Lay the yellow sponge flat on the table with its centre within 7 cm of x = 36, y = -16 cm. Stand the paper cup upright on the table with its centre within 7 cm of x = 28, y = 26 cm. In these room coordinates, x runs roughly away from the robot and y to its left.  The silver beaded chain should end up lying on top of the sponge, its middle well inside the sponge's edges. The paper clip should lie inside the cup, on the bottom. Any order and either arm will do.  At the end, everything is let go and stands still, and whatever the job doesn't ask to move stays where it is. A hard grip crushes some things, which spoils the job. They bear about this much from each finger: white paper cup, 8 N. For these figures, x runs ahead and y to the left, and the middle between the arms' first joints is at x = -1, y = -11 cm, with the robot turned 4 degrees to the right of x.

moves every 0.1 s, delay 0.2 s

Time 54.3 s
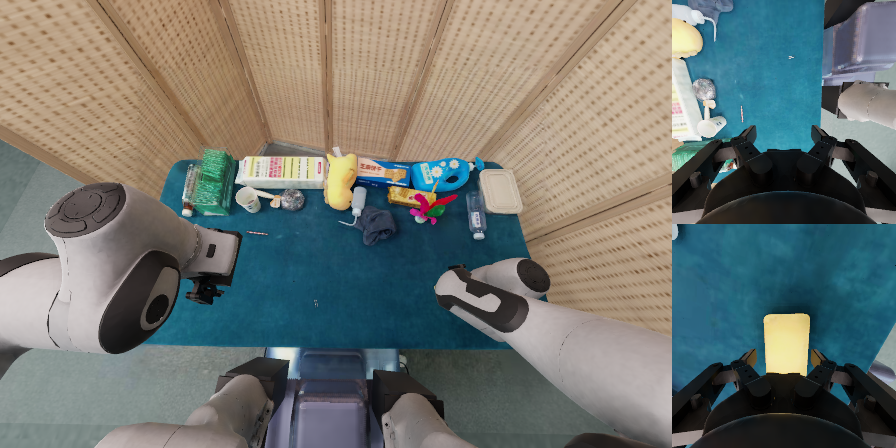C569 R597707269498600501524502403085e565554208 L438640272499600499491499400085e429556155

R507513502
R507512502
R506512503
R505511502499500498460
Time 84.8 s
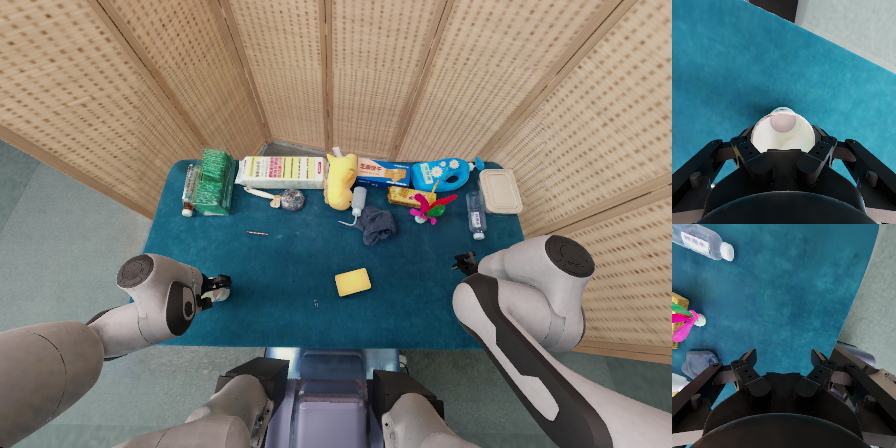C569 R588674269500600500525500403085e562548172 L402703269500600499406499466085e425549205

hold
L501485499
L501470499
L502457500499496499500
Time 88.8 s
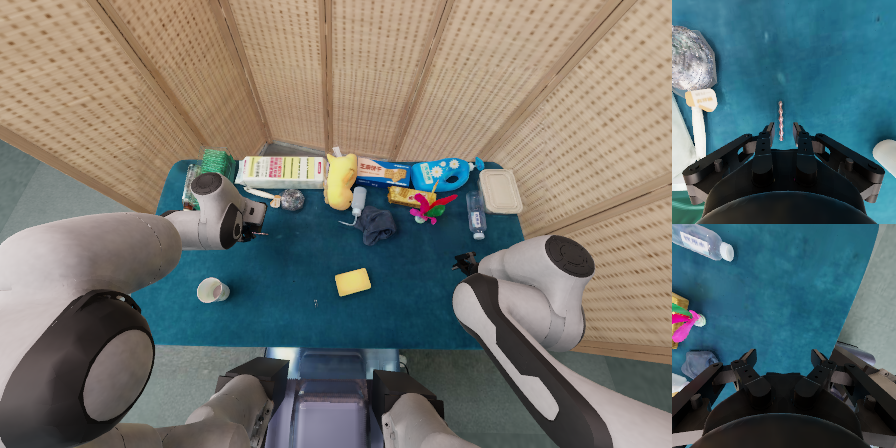C569 R588674269500600500525500403085e562548172 L428705321500600501486501401030e429562237

L501507503
L500502501
L500498499
L500495498
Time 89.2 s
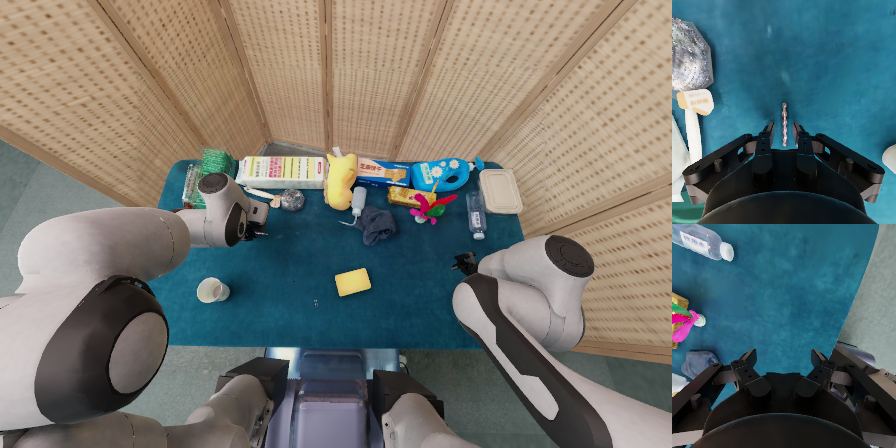C569 R588674269500600500525500403085e562548172 L428709322500600500486500401030e429564240

L500495498
L500495497
L500495497
L500495497
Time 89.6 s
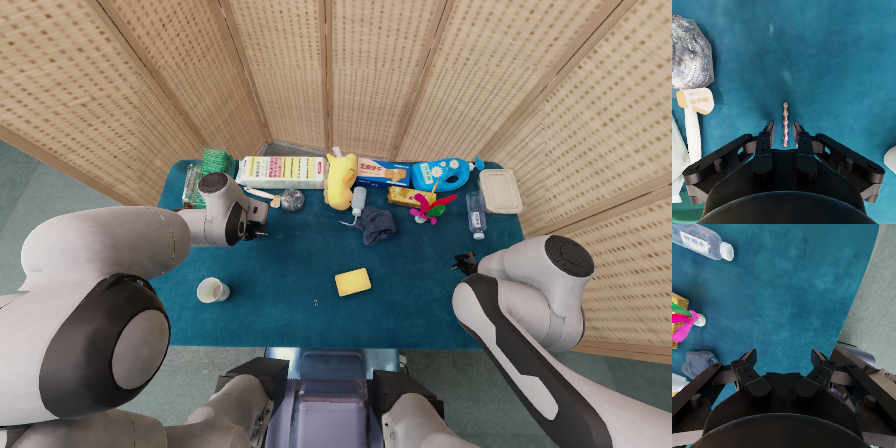C569 R588674269500600500525500403085e562548172 L428709323500600500487500401030e429565241

L500496497
L500497496
L500498495
L500500495
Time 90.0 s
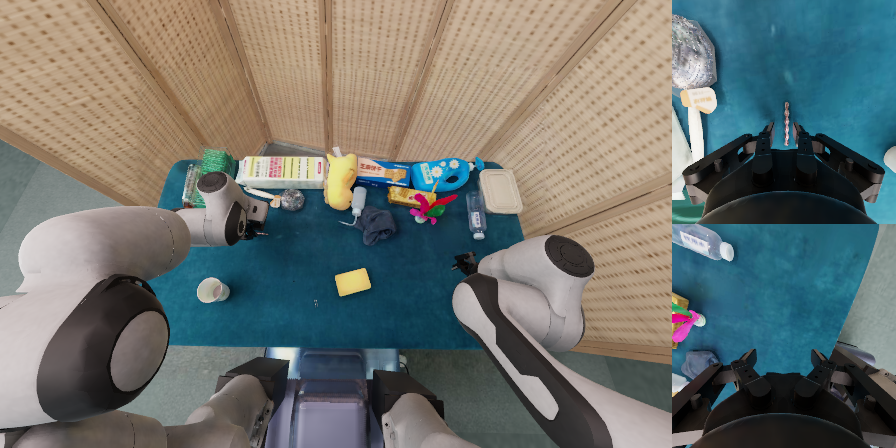C569 R588674269500600500525500403085e562548172 L428708323500600500487500401030e429565240

L500500495
L500500497
hold
hold
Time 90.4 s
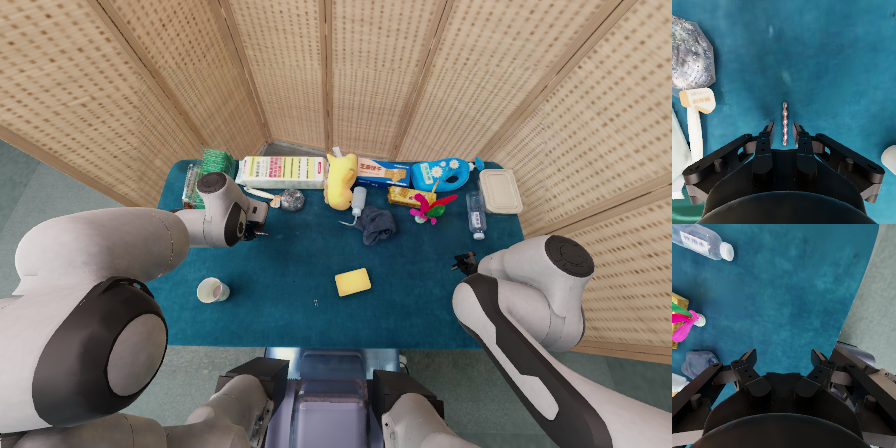C569 R588674269500600500525500403085e562548172 L428708322500600500487500401030e429564240

hold
hold
L499502501
L499503501
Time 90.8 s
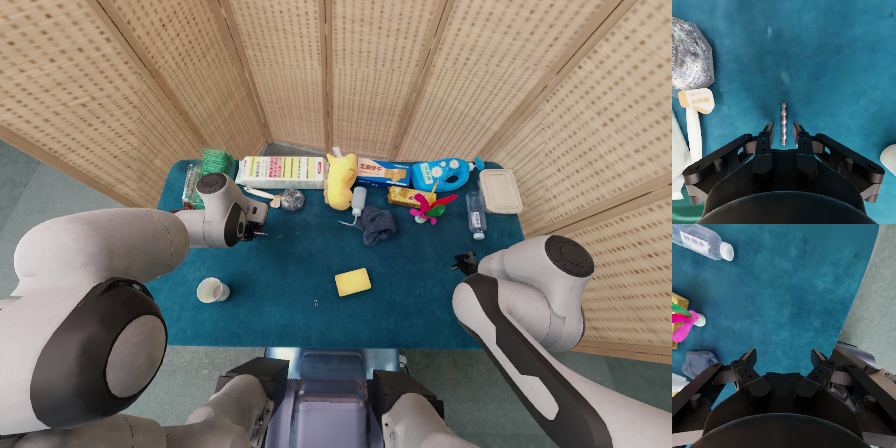C569 R588674269500600500525500403085e562548172 L428708322500600500487500401030e429564240

L499505501
L499507501
L499509501
L499511501
L498512502
L498514503
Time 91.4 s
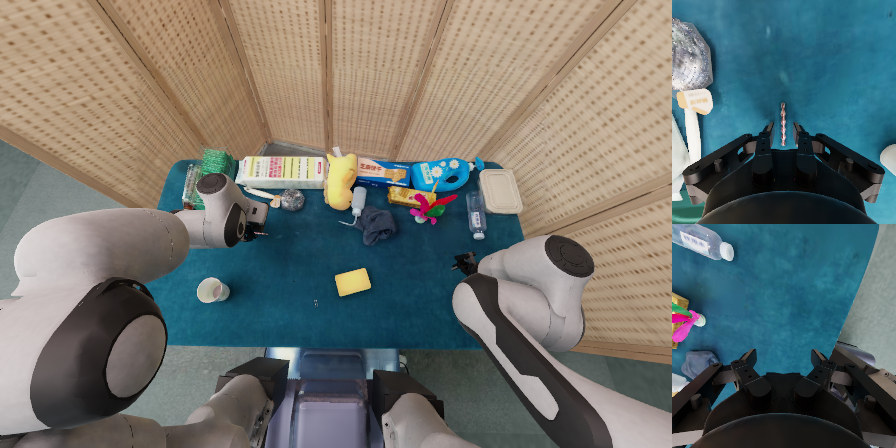C569 R588674269500600500525500403085e562548172 L428708321500600500486500401030e429564240

L498515504
L498517505
L498518506
L498518506
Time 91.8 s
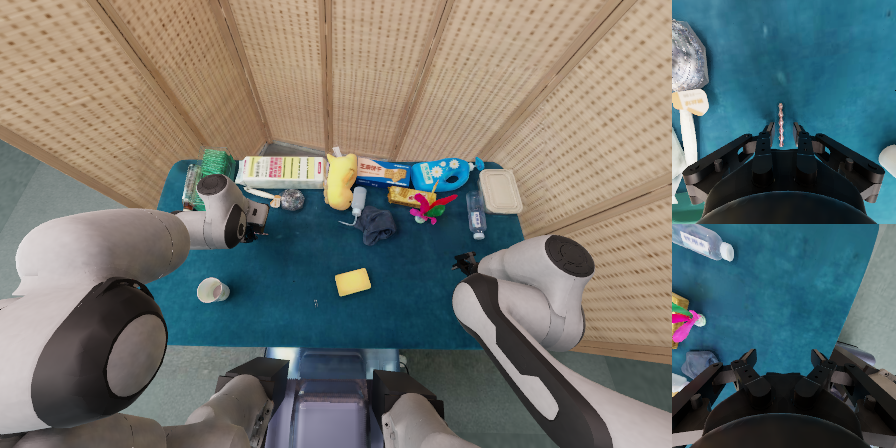C569 R588674269500600500525500403085e562548172 L428709320500600499486499401030e429564240

L498518507
L498518507
L498517507
L498517508
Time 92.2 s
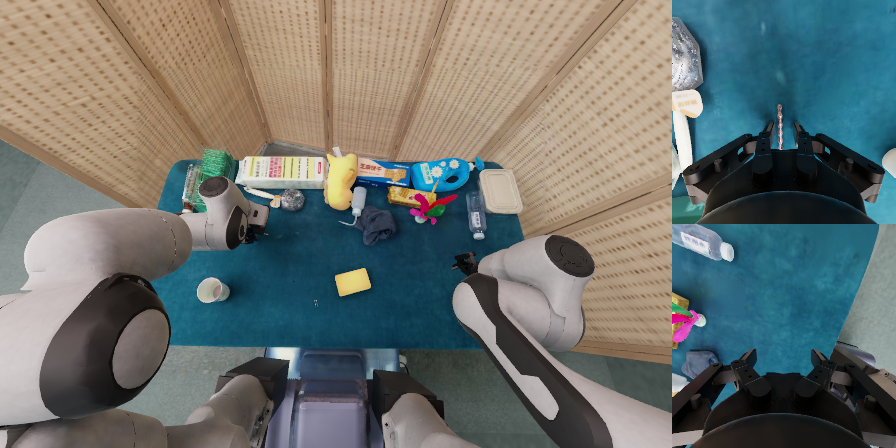C569 R588674269500600500525500403085e562548172 L428711320500600499486499401030e429565241

L498517508
L498518508
L500500500500500500500
hold
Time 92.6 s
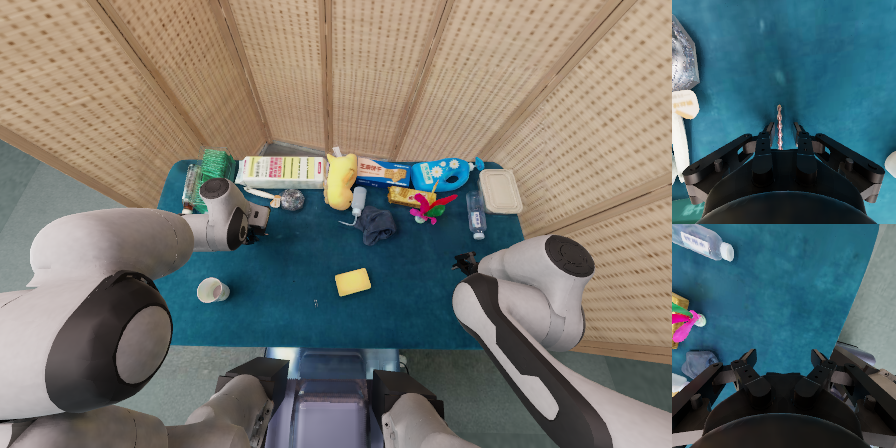C569 R588674269500600500525500403085e562548172 L428712320501600499486499401030e429566242

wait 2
L500500500
L500499500
L500499500500500500470
L500499500500500500470
L500499500500500500473
L500500499500500500488
L500500499500500500492
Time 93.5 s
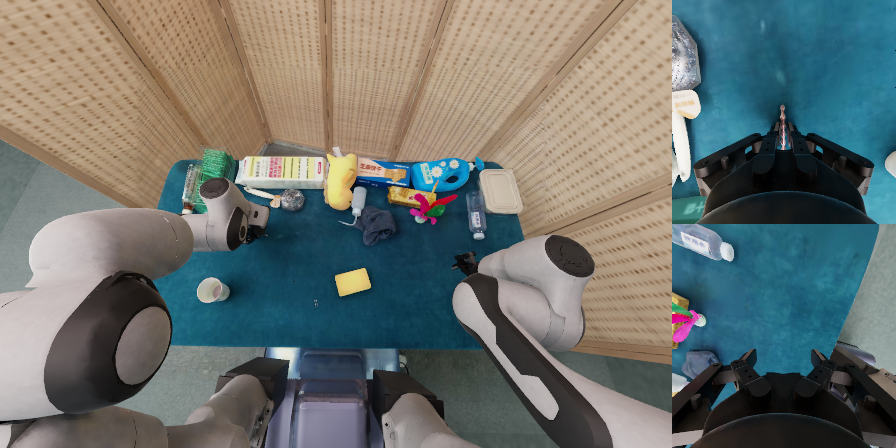C569 R588674269500600500525500403085e562548172 L428712320501600499486499401010e429565242

L500500499500500500492
L500500500500500500492
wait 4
L500492500
L500485500
L500470500
L500458500
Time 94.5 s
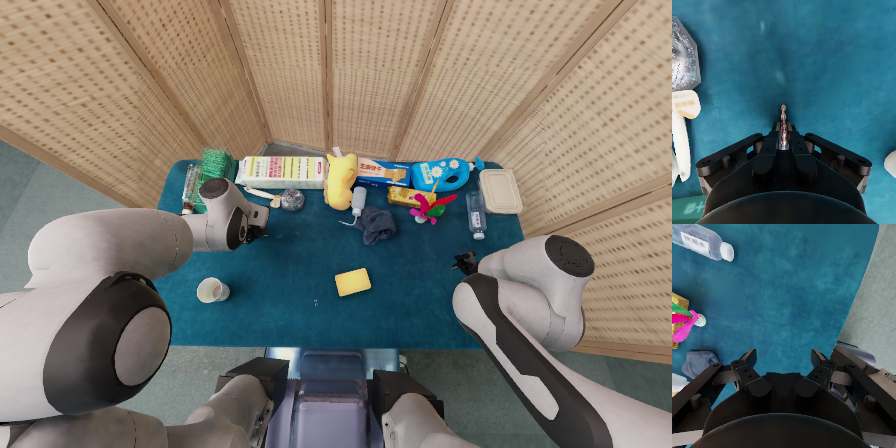C569 R588674269500600500525500403085e562548172 L428711320501600499486499401008e429564240

L500465499
L500476498
L500490497
L501500497
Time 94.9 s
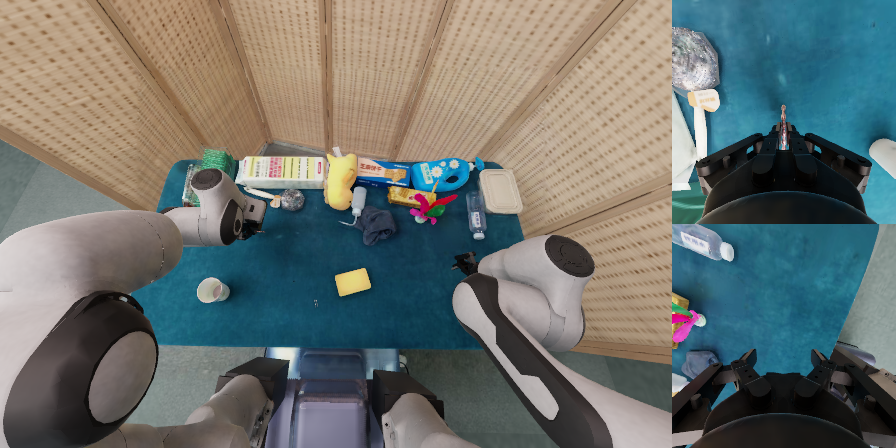C569 R588674269500600500525500403085e562548172 L428702321501600499486499401008e430561236

L501504499
L501504500
L500503502
L500502503
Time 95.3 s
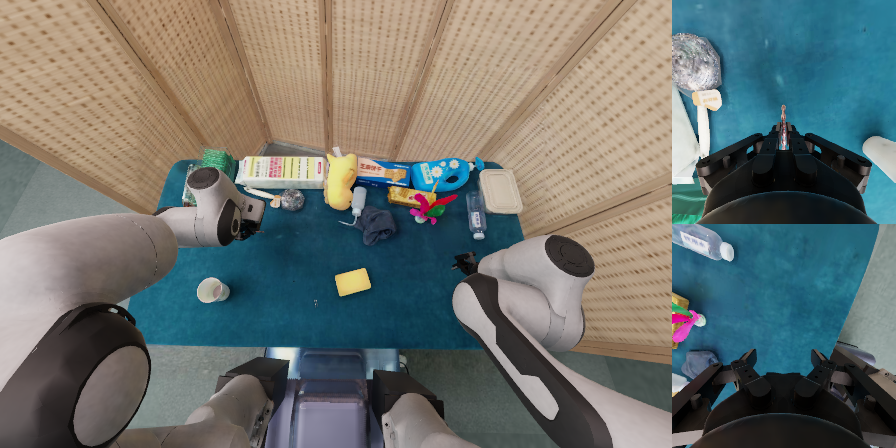C569 R588674269500600500525500403085e562548172 L428700319501600499486499401008e430560233

L500502503
L500502503
L500502503
L500502503
L500502503
L500502503
L500502503
L500501504
L500501504
L500500503
hold
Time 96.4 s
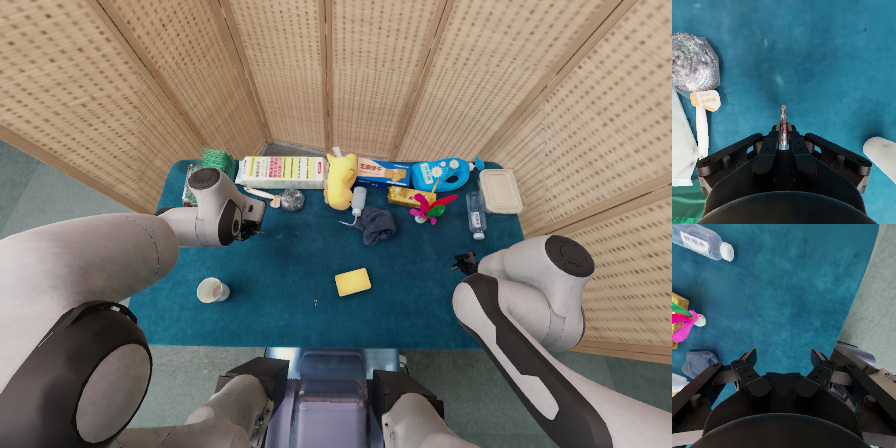C569 R588674269500600500525500403085e562548172 L428700319501600499486499401008e430560234

hold
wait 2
L513498492
L526497486
L538495479
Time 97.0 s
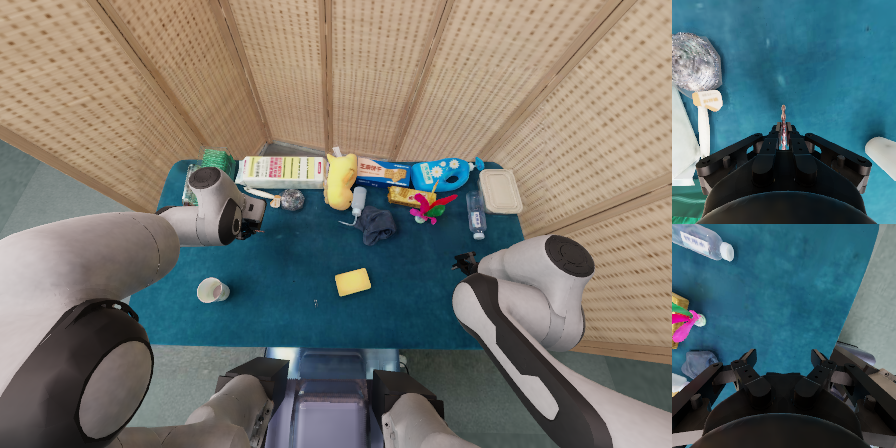C569 R588674269500600500525500403085e562548172 L429701320501600499486499401008e430560234

L545493473
L546490468500498500492
L545486466
L543484465501497501492
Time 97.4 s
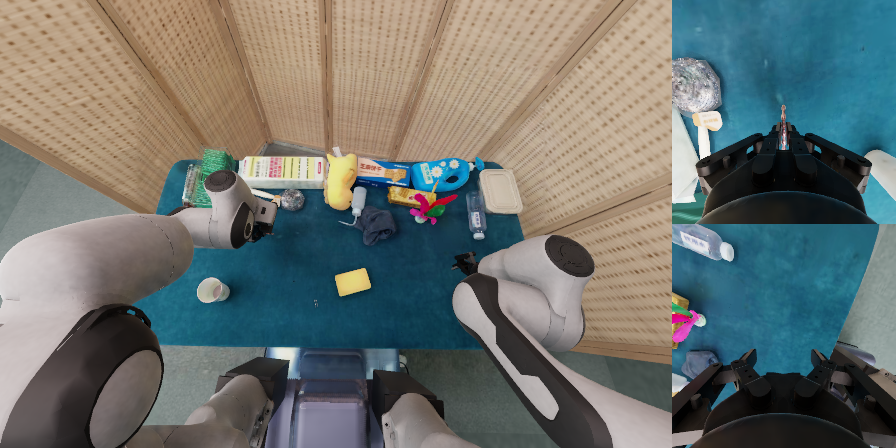C569 R588674269500600500525500403085e562548172 L439702317501600498485499401008e433560233

L541483465501497501492
L540484465501497501492
L540485465
L539486466
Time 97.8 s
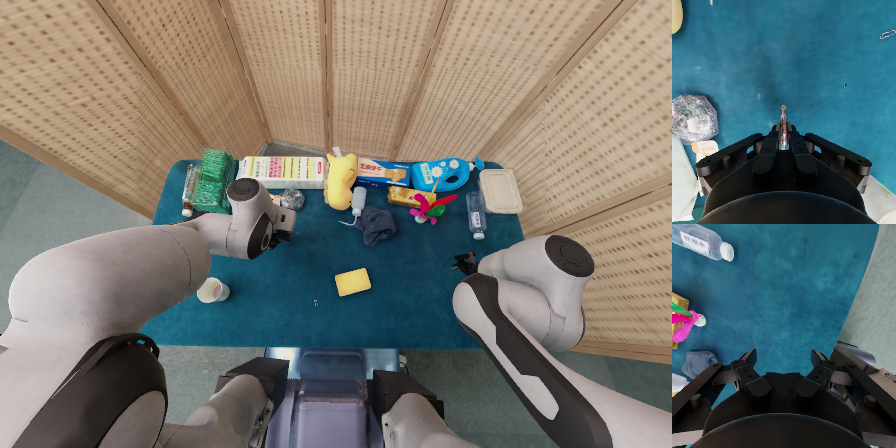C569 R588674269500600500525500403085e562548172 L453700311501600498486498401008e437558229

L539487466
L538487467
L538487467
L537487467502498501492
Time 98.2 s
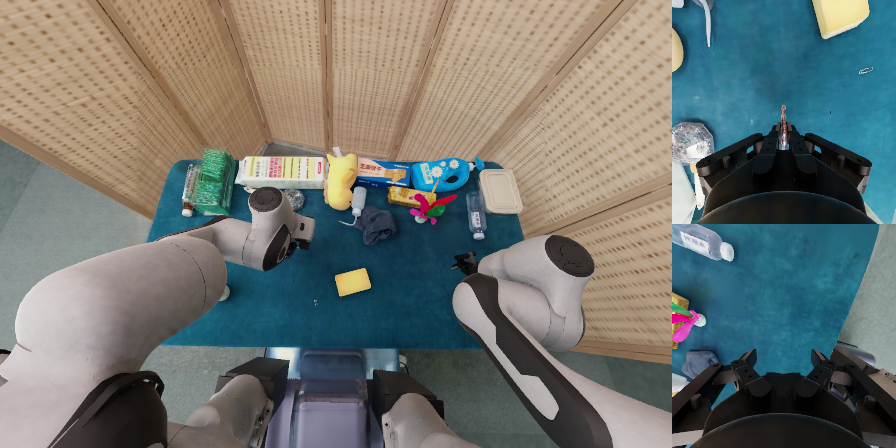C569 R588674269500600500525500403085e562548172 L467698303501600498487498401008e440556225

L536487467502498502492
L536487468502498502492
L535487468502498502492
L535487469502498502492
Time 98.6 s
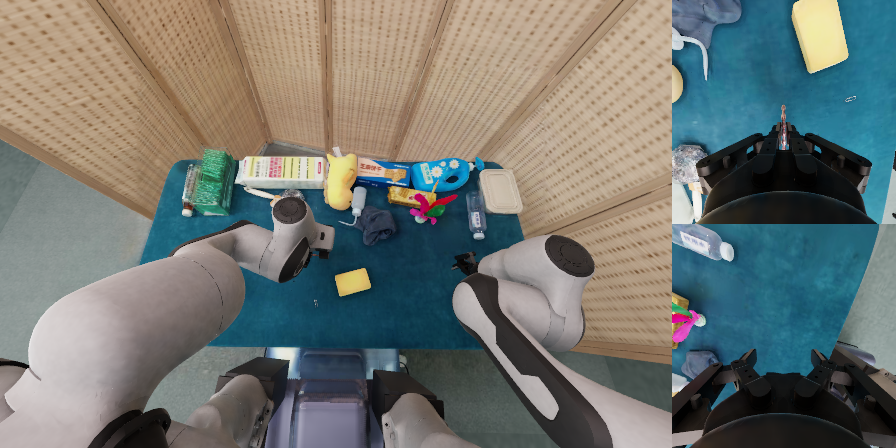C569 R588674269500600500525500403085e562548172 L480697296502600498488498401008e443554221

L534487469501498502492
L533487469501499502492
L532489469501499503492
L533491470501498503492
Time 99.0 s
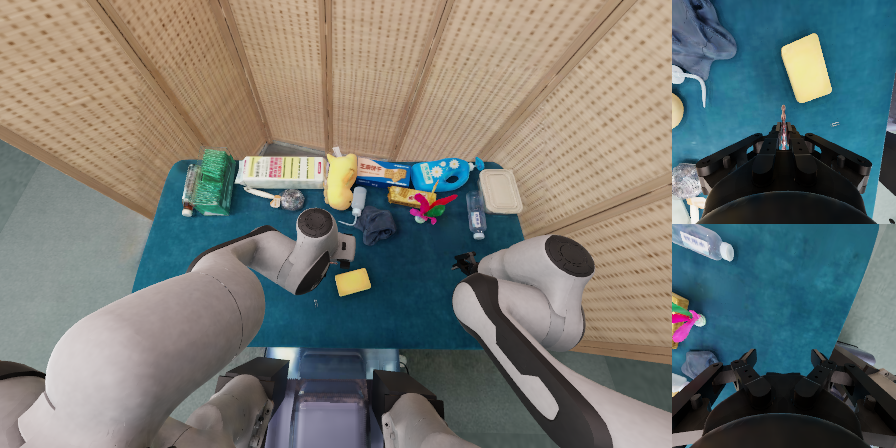C569 R588674269500600500525500403085e562548172 L494695289502600499489499401008e446554219

L533492471501498503492
L528501475501499503492
L522508481501499504492
L515514487501500504492
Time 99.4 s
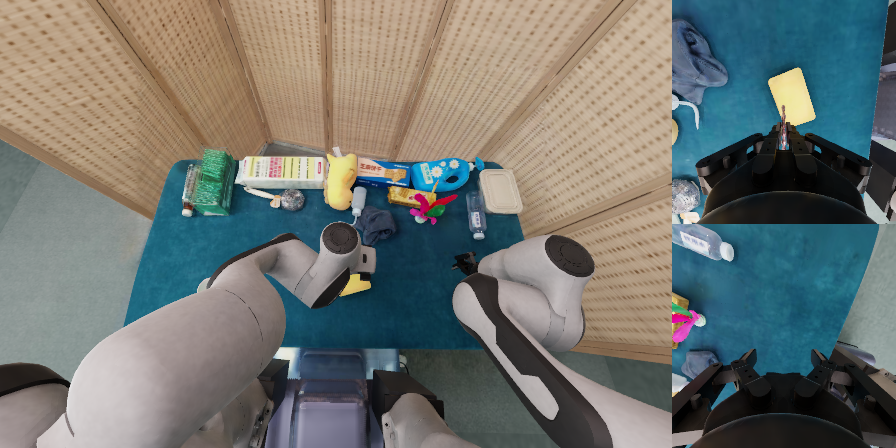C569 R588674269500600500525500403085e562548172 L507694281503600498490499400008e449554217

L512517492501500503492
L510518495
L507514498
L504512500
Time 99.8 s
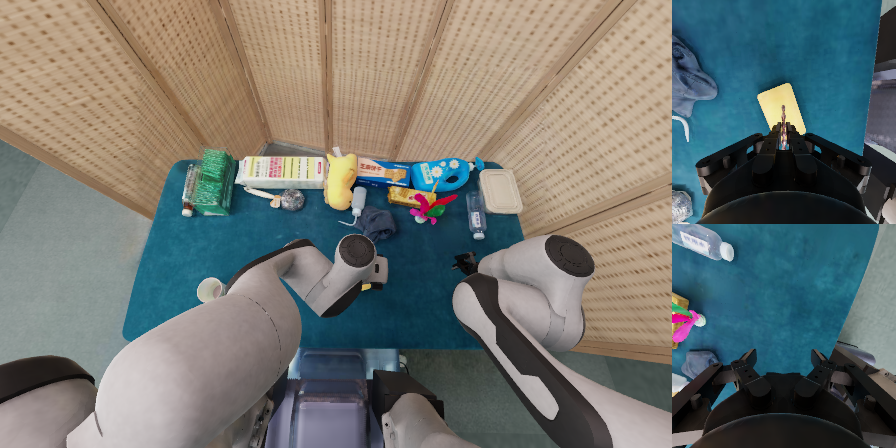C569 R588674269500600500525500403085e562548172 L512697276502600498490498400008e451555217

L502510501502500502492
L500510501502500502492
L499510501502500502492
L499509501502500502492
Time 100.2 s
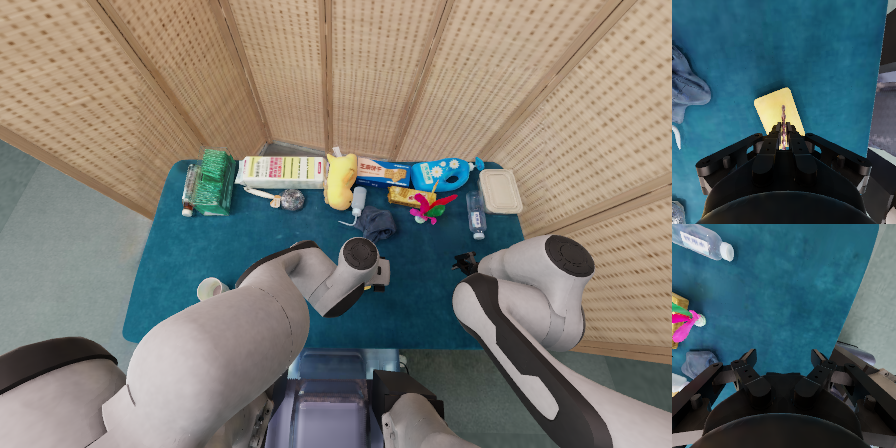C569 R588674269500600500525500403085e562548172 L514701275502600498491498400008e453556221

L498509502502500502492
L498509502502500502492
L498506502502500502492
L498504502502500502492
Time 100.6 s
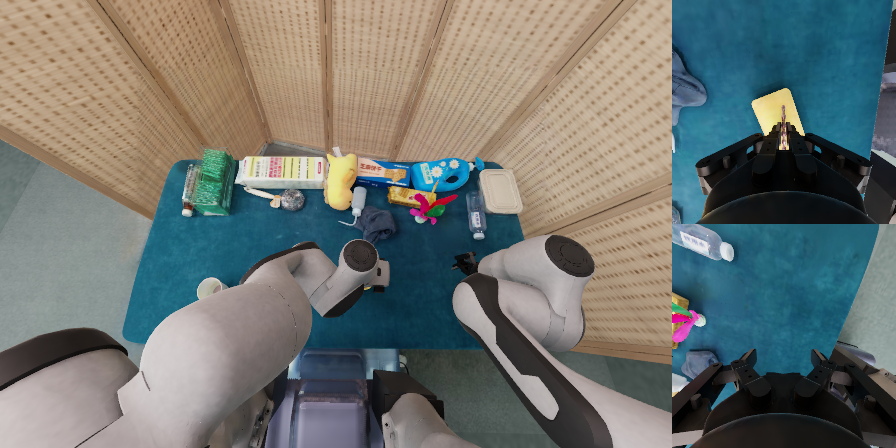C569 R588674269500600500525500403085e562548172 L514703275502600498491498400008e454557222

L498502502502500502492
L498501503502500502492
L498501503502500502492
L498501502
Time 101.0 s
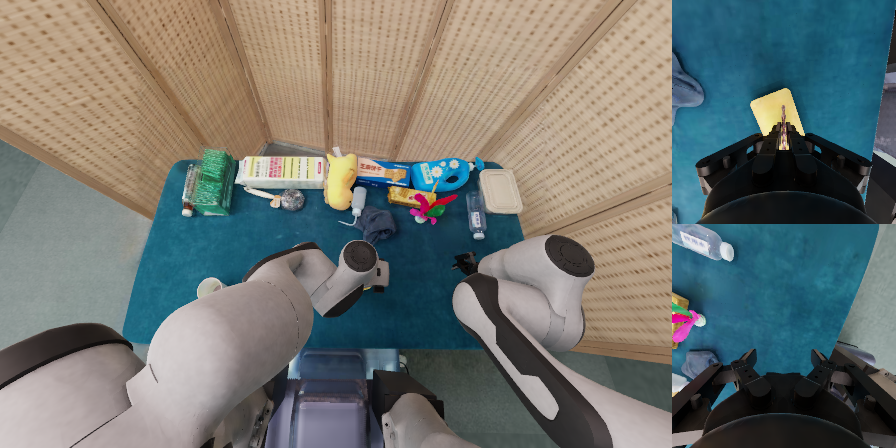C569 R588674269500600500525500403085e562548172 L514704275502600498491498400008e455558223

L499501501
hold
hold
hold
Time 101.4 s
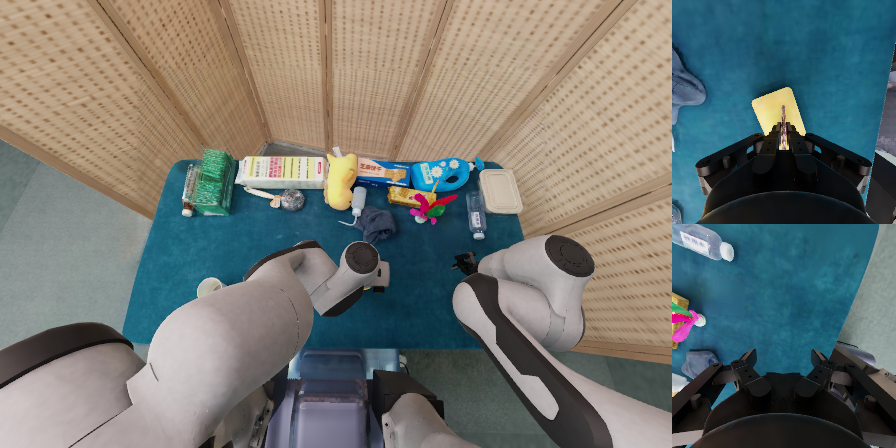C569 R588674269500600500525500403085e562548172 L514704275500600499491499400008e455558223

hold
L499500500500500500519
L499500500500500500519
L499500500500500500519
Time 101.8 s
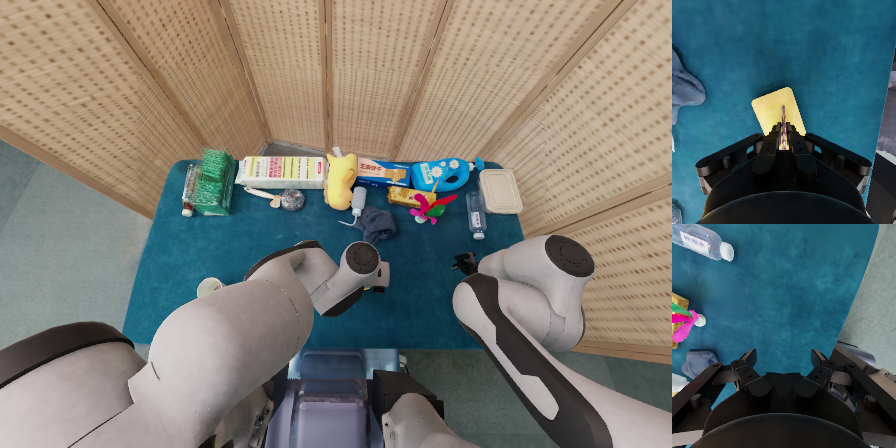C569 R588674269500600500525500403085e562548172 L514705275500600499491499400008e455558223

L499500500500500500508
hold
hold
hold
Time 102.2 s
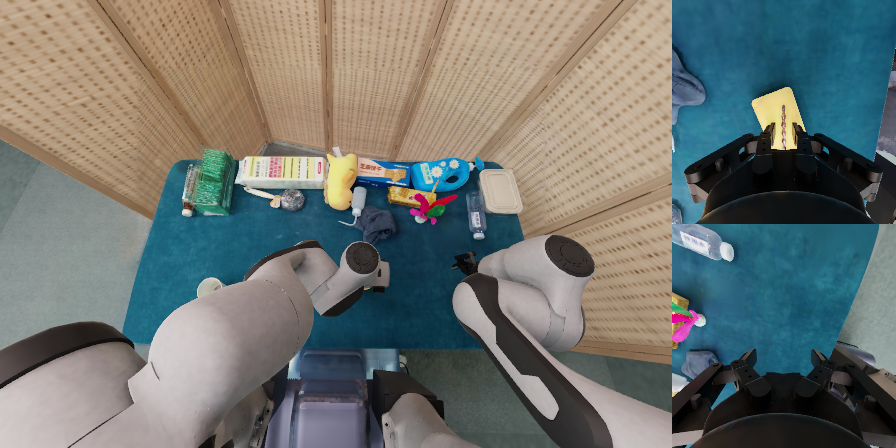C569 R588674269500600500525500403085e562548172 L514705275500600499491499400027e455558223

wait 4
L499491500500503500500
L499482500500506500500
L496474497500514500500
L493467495500522501500
L485466489500527501500
L479468484500528501500
L472476479499529500500
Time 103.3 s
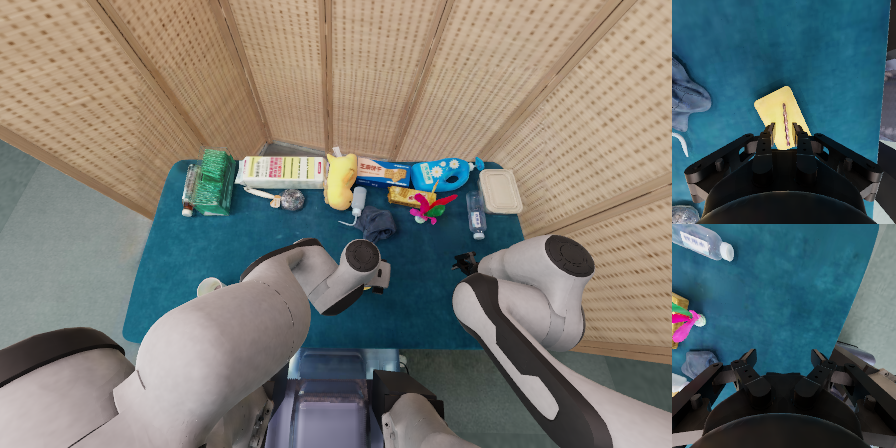C569 R588674269500600500525500403085e562548172 L514701277500600500478500402027e453557221

L468483474498529500500
L466489473498529500500
L467492473499528500500
L469494474499528499500
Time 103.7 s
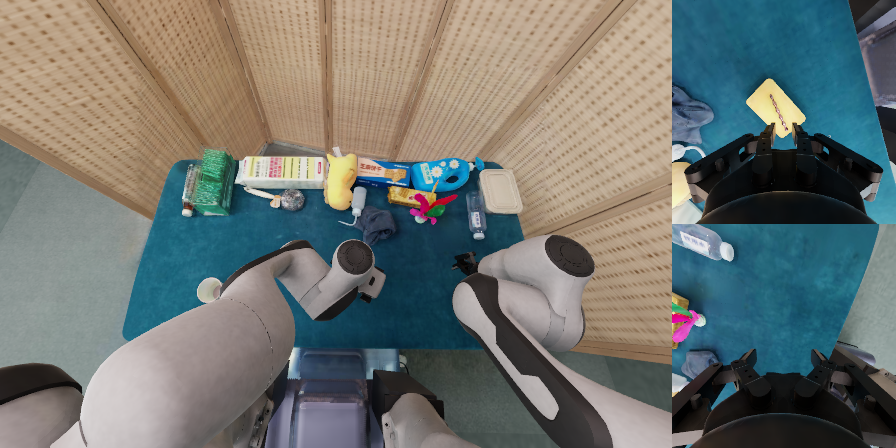C569 R588674269500600500525500403085e562548172 L508696274499600501450500413027e449553215

L470496475500528498500
L471498476500529498500
L470499477500528498500
L471501478500528499500
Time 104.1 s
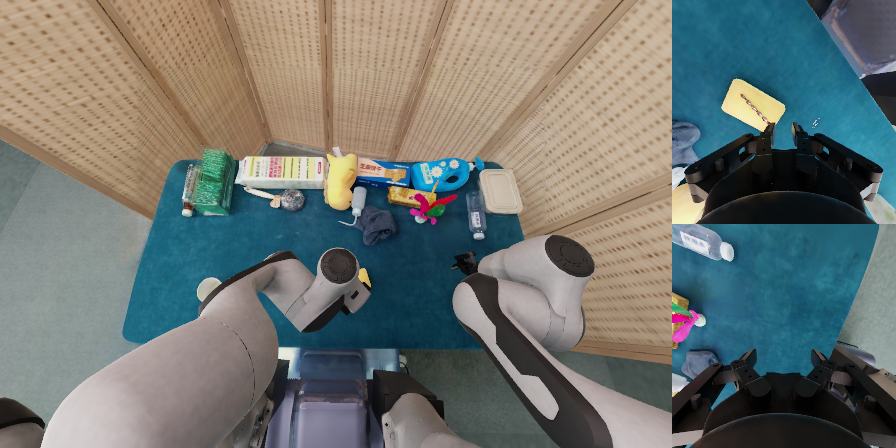C569 R588674269500600500525500403085e562548172 L499697269498600499427498431027e446551210

L471503480500528499500
L472506481501528498500
L473509483501528498500
L479505487501520498500
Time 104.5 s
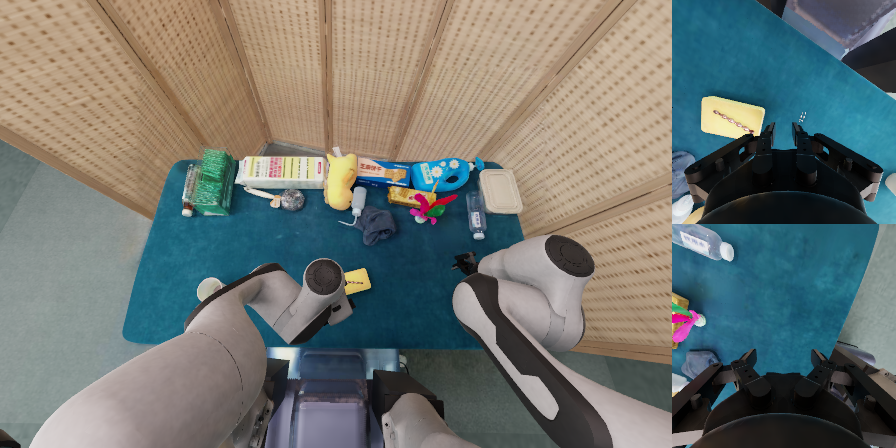C569 R588674269500600500525500403085e562548172 L492700264498600499411498455027e445551208

L482506489500515499500
L486507492500511499500
L488508493500510499500
L489508495500508499500
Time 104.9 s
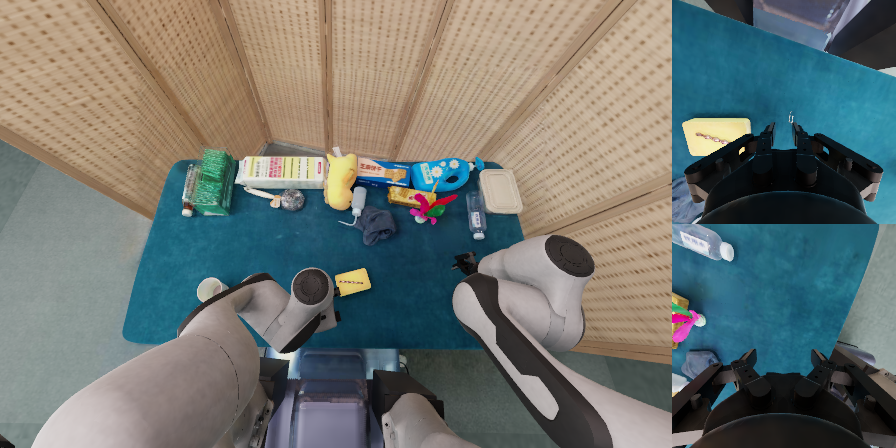C569 R588674269500600500525500403085e562548172 L487703261499600500403499475027e445551208

L491509496500506499500
L492511497500504499500
L493512498
L493513498
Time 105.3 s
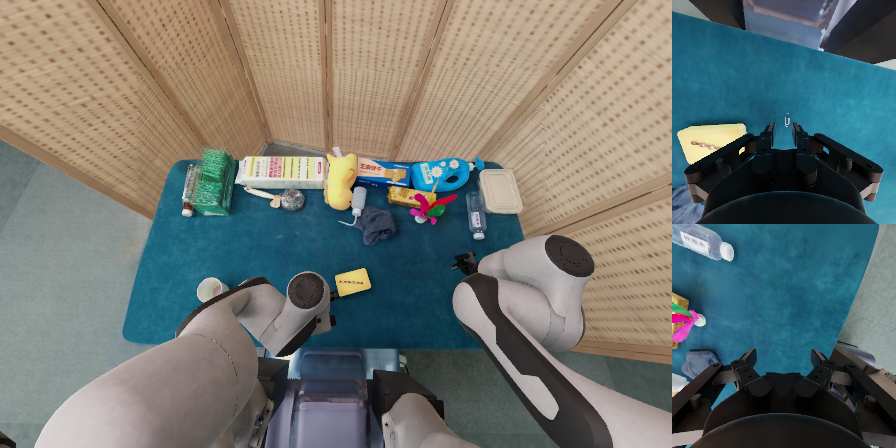C569 R588674269500600500525500403085e562548172 L485705260500600500402500481027e445551209

L493514498
L494512498
L495508497
L497505498
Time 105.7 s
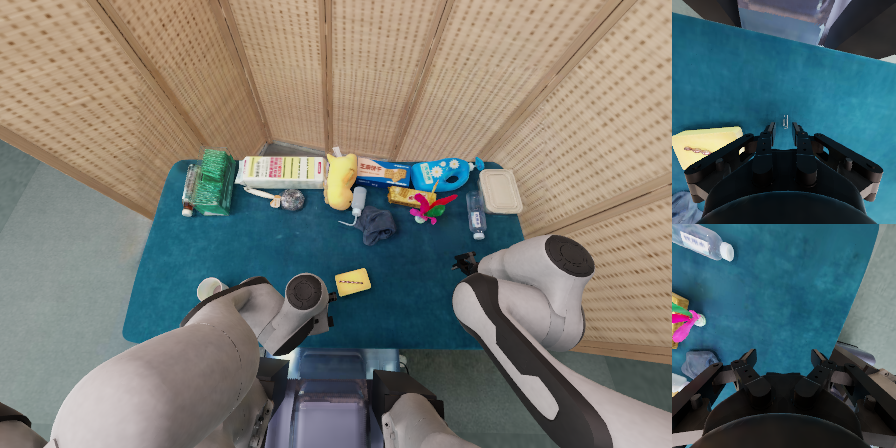C569 R588674269500600500525500403085e562548172 L484708260500600500401500483027e445552212

L497502498
L497501499
L497501499
L497501499
